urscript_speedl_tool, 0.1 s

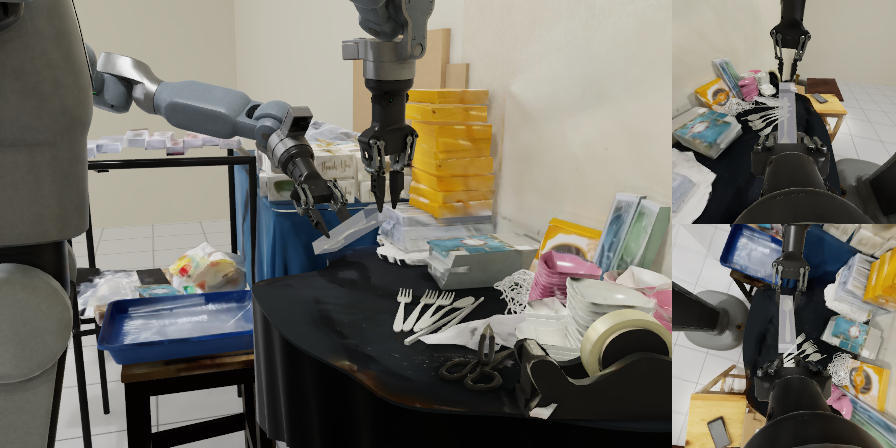R 78 194 920, 1 99 11, 83 -7 56, 24. L 4 268 1036, 43 57 -70, -85 0 -52, 46. Camera 379, 0 24 97, 100 0 0

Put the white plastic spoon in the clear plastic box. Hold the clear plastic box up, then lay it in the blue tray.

speedl(in_tool([-0.098, -0.023, 0.017, -0.06, 0.17, 0.31]), a=5) # right
rq_move(193) # right
speedl(in_tool([0.000, 0.000, 0.000, 0.00, 0.00, 0.00]), a=5) # left
rq_move(166) # left
